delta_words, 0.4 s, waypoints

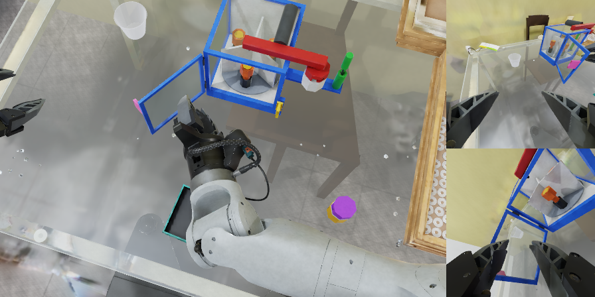R -56 703 329, -21 25 94, 51 85 -11, 42. L -355 680 355, 53 58 62, 75 1 -66, 79. Camera 834, 0 94 34, 100 0 0

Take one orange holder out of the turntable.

R right 24 down 7 away 17 tipnear 2 cw 3 tipright 17 L open 1
